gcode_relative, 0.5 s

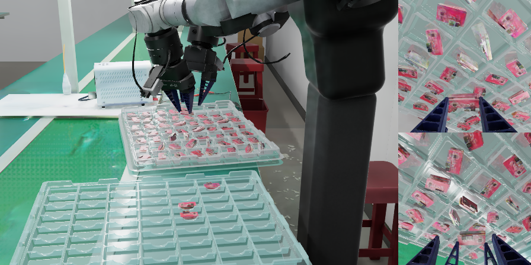R 319 -149 108, 15 21 -97, -80 60 0, 58. L 340 -111 93, -22 -16 -96, 78 -62 -8, 35. Camera 283 1198 464, 1 -95 -32, -100 -1 0

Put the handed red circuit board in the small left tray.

T1 G91 G1 X-3.5 Y-3.4 Z1.9 A0.0 B0.0 C0.0 S58.4
T2 G91 G1 X0.0 Y0.0 Z-0.1 A0.0 B0.0 C0.0 S28.2
